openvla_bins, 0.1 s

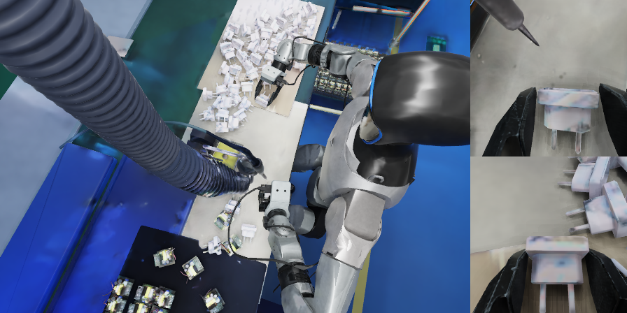R 93 -190 845, -41 83 37, -84 -50 19, 43. L 104 97 738, -2 -51 86, 99 8 7, 46. Camera 758, 0 -32 -95

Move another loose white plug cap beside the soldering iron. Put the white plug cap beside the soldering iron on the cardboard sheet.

128 128 128 128 128 128 0 128 128 128 128 128 128 1
